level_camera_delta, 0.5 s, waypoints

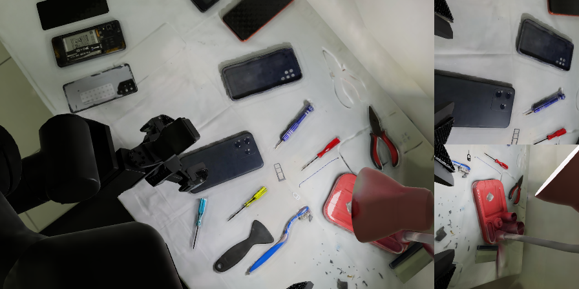R 210 895 -144, 57 54 62, 73 1 -68, 82. L -51 974 149, 45 83 33, 56 3 -83, 82. Camera 1022, 0 99 15, 100 0 0

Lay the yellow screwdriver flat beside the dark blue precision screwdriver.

L618501377500487495500
